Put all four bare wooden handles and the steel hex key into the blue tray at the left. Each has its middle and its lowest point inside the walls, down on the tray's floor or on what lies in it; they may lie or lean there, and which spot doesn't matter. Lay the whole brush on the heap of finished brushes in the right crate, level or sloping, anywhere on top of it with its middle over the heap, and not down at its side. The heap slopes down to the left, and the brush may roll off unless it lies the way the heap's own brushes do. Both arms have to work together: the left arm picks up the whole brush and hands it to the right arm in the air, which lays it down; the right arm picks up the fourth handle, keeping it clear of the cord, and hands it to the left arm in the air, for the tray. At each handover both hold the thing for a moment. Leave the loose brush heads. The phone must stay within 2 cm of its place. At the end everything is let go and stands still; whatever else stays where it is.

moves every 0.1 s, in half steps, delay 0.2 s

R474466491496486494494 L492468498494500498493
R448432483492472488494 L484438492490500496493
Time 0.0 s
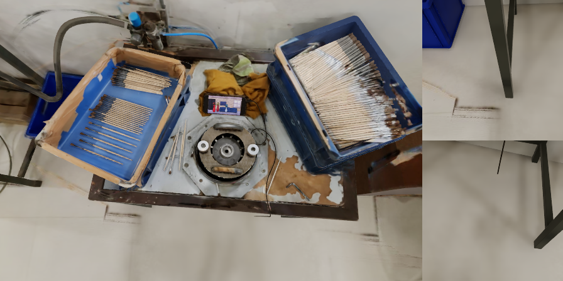C573 R545754182505555583599486503099e557729066 L412752180489552584599515503099e408729062

R436396482498466484489 L474398501498500498490
R441394480498466484493 L460386505498500500494
R436396482498466486490 L466392505498500498489
R436390488500466486493 L468396501498500498493
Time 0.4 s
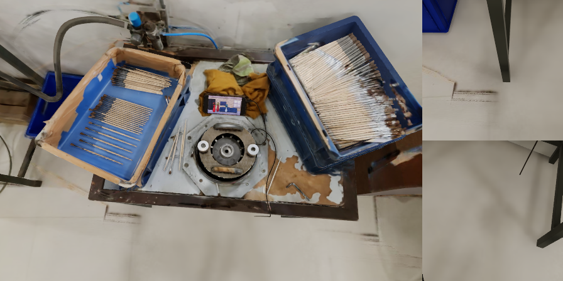C573 R534742177494564577594479525086e560728068 L410742177491563577599512501086e405728064

R436384492500466486489 L472400499496500498490
R436386490500466484493 L466398499496498500493
R438390488500466484490 L468396501496500498489
R436394486500466486494 L468398499498500498493
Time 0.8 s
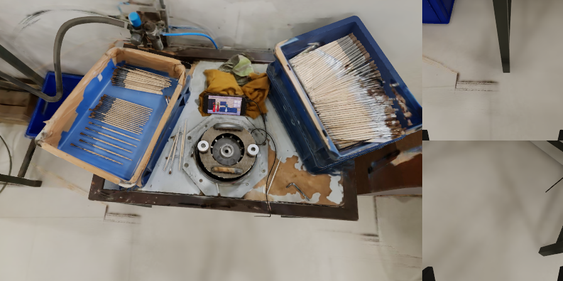C573 R521725172483570570583472548072e564725077 L405726176493569572599510501072e400725071

R438396486498466486490 L468400499498500500490
R436398486498466486493e537430611 L470404497496500498493
R438396488500468486489e602356645 L470404497494500498490e417438542
R448402485501464478493 L468402497496498500494e333370527
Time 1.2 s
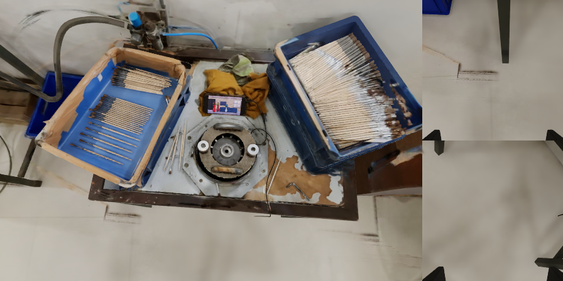C573 R506706168472575560567471569059e569713095 L401709175495575566600507499058e389716079

R458406485501464472490 L462406493492502510490
R439408480497466480493e525304621 L462410491490504514493
R435410478497464480489e495312602 L480412495492504502489
R448408485501466480493 L484418492490504504493
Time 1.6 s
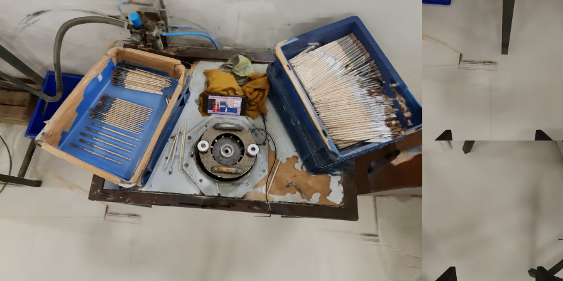C573 R492686162467583545540469586043e581678122 L394689174498580560600502500043e363688085

R448412489499470482490 L470414491490500506490e436350504
R438414488492470484494e451350551 L470412493492502504493
R428406488497468482490e437346544 L470416495492500502489
R432402494499470482493 L470422495488498500493e476376493
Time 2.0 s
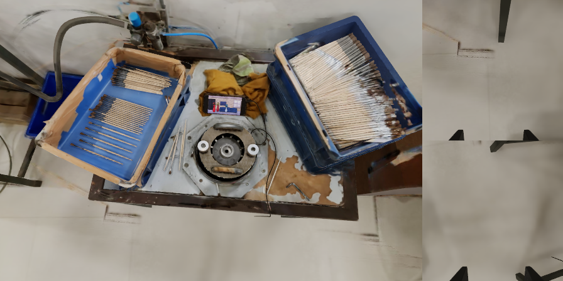C573 R484672157467588534517471594031e576651134 L391674172499584554600502498031e352664087

R430410490494470486489 L462418497488496502490e482372488
R430412490492470486493e424370508 L456414497490494502493
R458440503498486490500e452408499 L468452501494496500500
R484470518 L480486503
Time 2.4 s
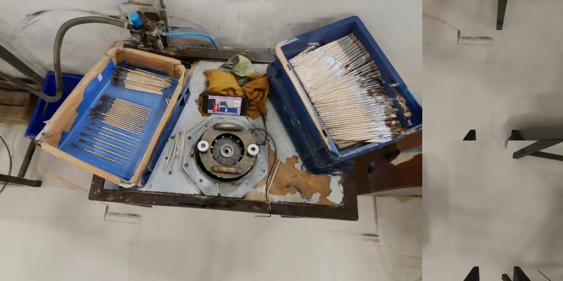C573 R471655152470593520489476596017e565628139 L388658171501589546600500497017e348643086

R496506506 L490514500
R498508504 L494512498
R498506504 L494508498
R498506504 L494510498
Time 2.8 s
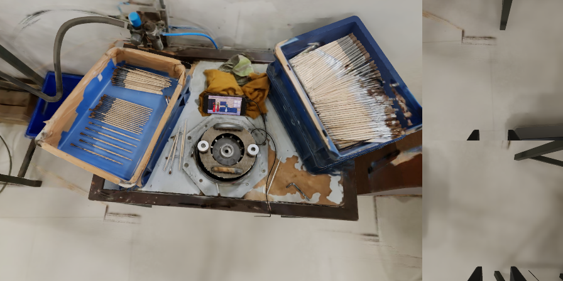C573 R469650153472593523489473596017e561619139 L386655171500588547600501498017e348637085

R498506504 L494508498
R498504504 L494510498
R498504504 L494508500
L494508498
L494508498
L494508500
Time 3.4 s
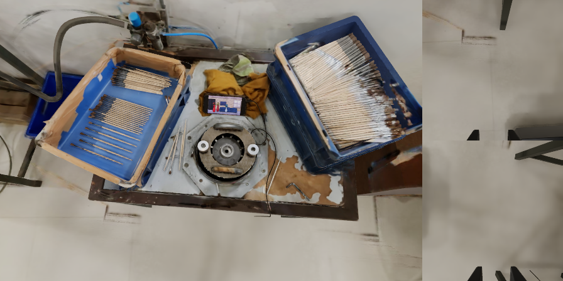C573 R469651154472593522490474596017e561620139 L386655171500589546600501498017e348637085

L494508500
L494508498
L494508498
L494508498
L494508498
L494508498
L494506500
L496504500
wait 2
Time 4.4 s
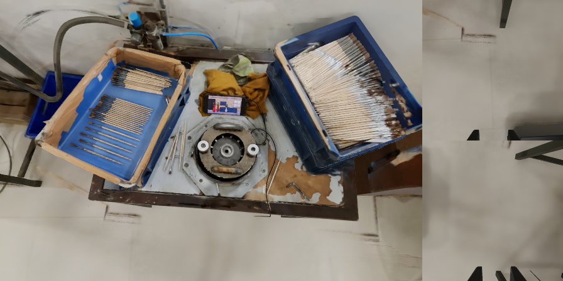C573 R469651154472593522489474596017e561620140 L385656171501589546600500498017e348637085

hold
B504497500
B508494500
B512492499
B515489498
B517488498
B517488498
B517488498
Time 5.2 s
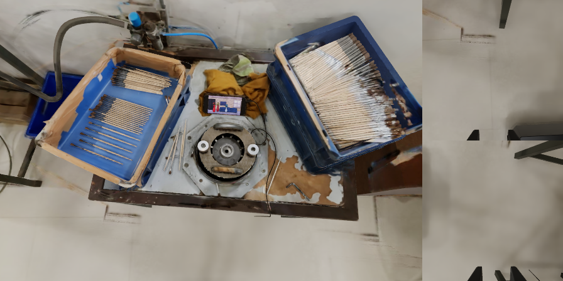C573 R471651157472593522490474596017e563620143 L387656174501589545600500498017e350637088

B517488498
B517488498
B517488498
B517488498
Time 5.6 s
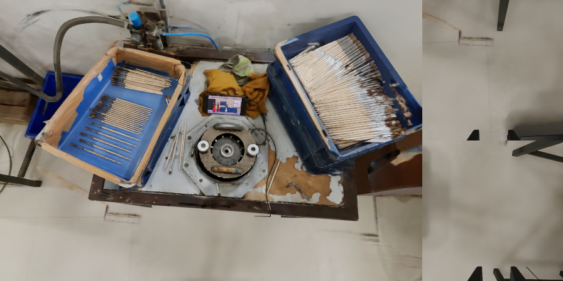C573 R474651161472593522490474596017e566620146 L390656178501589545600500498017e353637092

B517488498
B517488499
B517488498
B516488498
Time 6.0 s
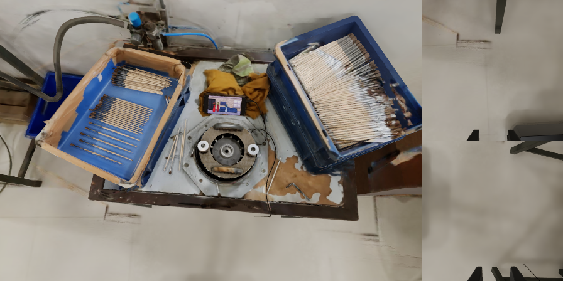C573 R477651165472593522490474596017e569620149 L394656182501589545600500497017e356637097

B516488498
B516488498
B517488498
B517488498
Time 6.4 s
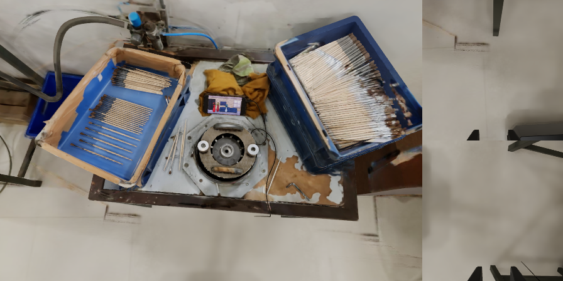C573 R481651169472593523491474596017e572620154 L397656187501589545600500497017e359637102

B517487499
B517487499
B517487498
B517488498
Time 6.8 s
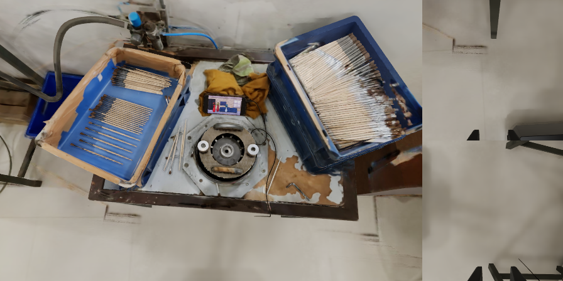C573 R483651173472593523491474596017e575620157 L400656191501589545600500497017e362637106

B517488498
B517488498
B517488498
B517488498
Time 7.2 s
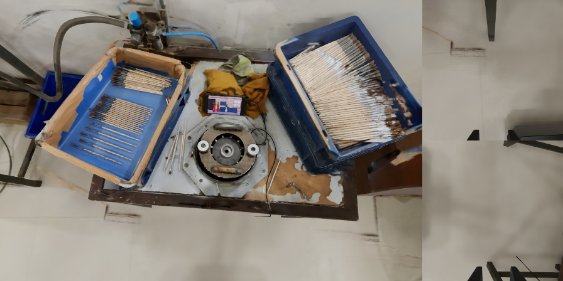C573 R487651177472593523491474596017e578620161 L403656195501589545600500496017e365637110

B517488498
B517488498
B517488498
B516488499
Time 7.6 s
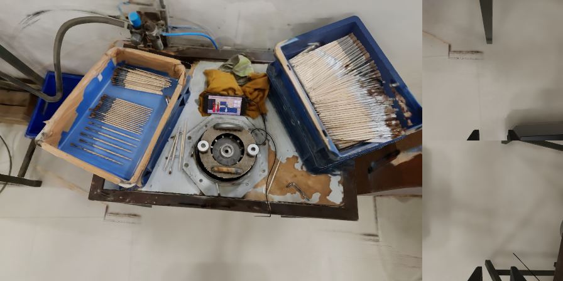C573 R491651181472593523492474596017e582620165 L407656200502589545600500496017e368637115

B516488499
B516488498
B517488498
B517488498
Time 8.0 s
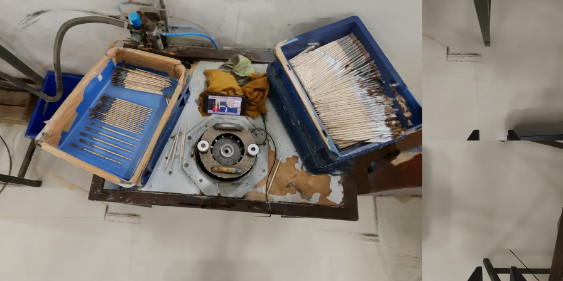C573 R493651185472593523492474596017e585620168 L410656204502589545600500496017e371637119

B517488498
B517488498
B517488498
B517488498
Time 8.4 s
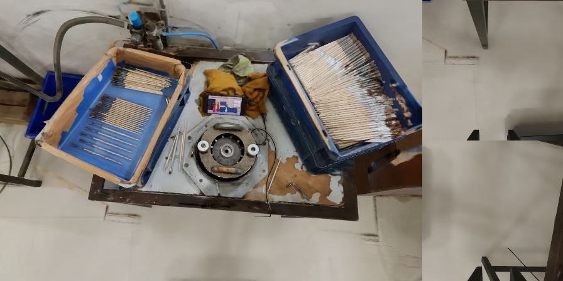C573 R497651189472593523492474596017e588620171 L413656208502589545600500495017e374637123

B517488498
B517487498
B517487498
B517487499
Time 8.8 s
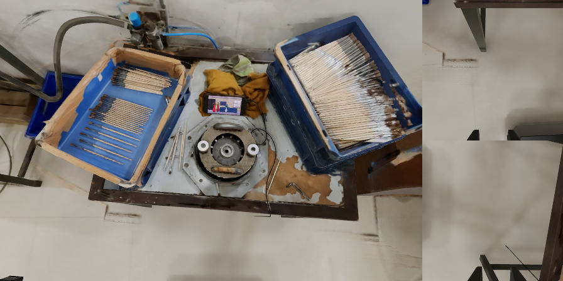C573 R500651193473593523493474596017e591620175 L417656213502589545600500495017e377637128

B517488499
B517488498
B517488498
B517488498
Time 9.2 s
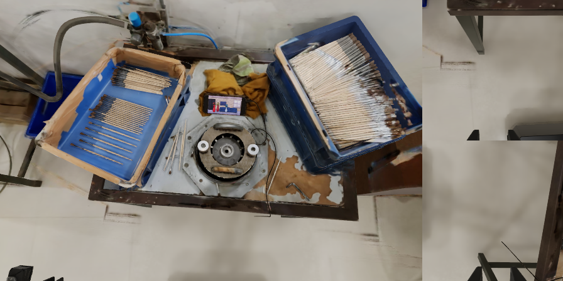C573 R504651197473593523493474596017e595620179 L421656217502589545600500495017e380637133

B517488498
B517488498
B517488498
B517488498
